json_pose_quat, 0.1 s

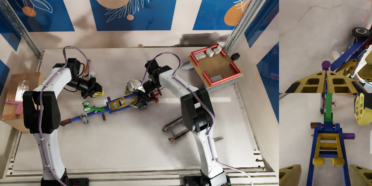R 380 29 82, -30 84 -45, 94 34 1, 58. L 422 166 65, -5 -73 -69, 24 -67 70, 0. Camera -37 -10 905, 48 -1 -88, -2 -100 0
{"right": {"position": [0.380, 0.029, 0.082], "rotation": [0.427, -0.487, -0.698, -0.306], "gripper": 0.058}, "left": {"position": [0.422, 0.166, 0.065], "rotation": [0.390, 0.912, 0.103, -0.069], "gripper": 0.000}}

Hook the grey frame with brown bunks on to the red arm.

{"right": {"position": [0.381, 0.029, 0.084], "rotation": [0.429, -0.487, -0.696, -0.308], "gripper": 0.057}}
